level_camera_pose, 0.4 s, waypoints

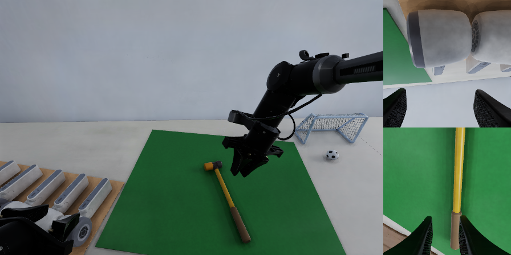R 125 361 322, -35 92 -15, 90 38 22, 22. L -258 368 201, 12 59 80, -98 -8 20, 64. Camera 470, 1 59 81, 100 -2 0
R531590330465592485590538522022 L435592300512559580402492520064

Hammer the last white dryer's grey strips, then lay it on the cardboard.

L436583303511549587403486520063
